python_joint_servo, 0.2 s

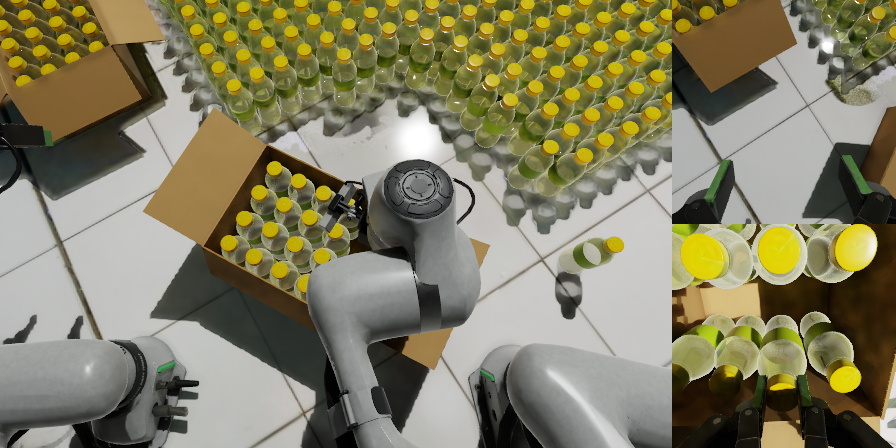R joints -11 -62 62 -157 54 106 -50, 211 -115 192, 0 -1 -100, 88 -47 0, 30. L joints 6 -62 7 -161 1 125 10, 343 445 370, 44 -2 -90, 3 -100 4, 90. Camera 57 -47 925, 28 3 -96, 2 -100 -3
right.servo_j([-0.196, -1.086, 1.085, -2.733, 0.941, 1.842, -0.870])
right.gripper.move(0.030)
left.servo_j([0.100, -1.077, 0.127, -2.811, 0.012, 2.185, 0.173])
left.gripper.move(0.090)

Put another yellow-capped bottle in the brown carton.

right.servo_j([-0.201, -1.059, 1.132, -2.760, 0.975, 1.889, -0.902])
right.gripper.move(0.000)
